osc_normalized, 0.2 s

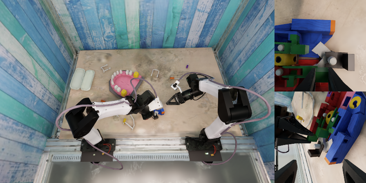R 224 -119 96, -17 85 -49, 49 -36 -79, 59. L 180 -14 62, 17 -48 -86, -95 -31 -2, 17. Camera -176 59 924, 50 1 -86, -1 -100 -2

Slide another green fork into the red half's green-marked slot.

[0.000, 0.000, 0.000, 0.000, 0.000, 0.000, -0.32, 0.033, 0.011, 0.001, 0.000, 0.000, 0.000, 0.96]
